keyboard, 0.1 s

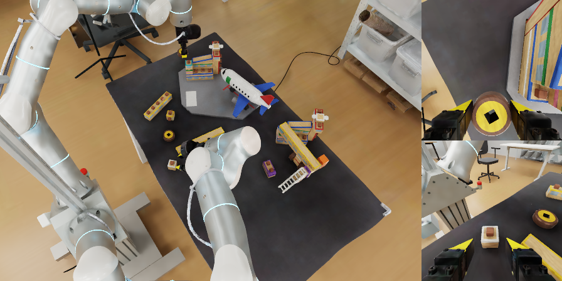R -121 1207 595, -70 71 13, 19 0 98, 46. L -132 1181 1182, -1 100 1, 16 1 -99, 51. Camera 1260, 0 87 50, 100 0 0

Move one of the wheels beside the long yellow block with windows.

L> a8 r3 s12 e2 x40
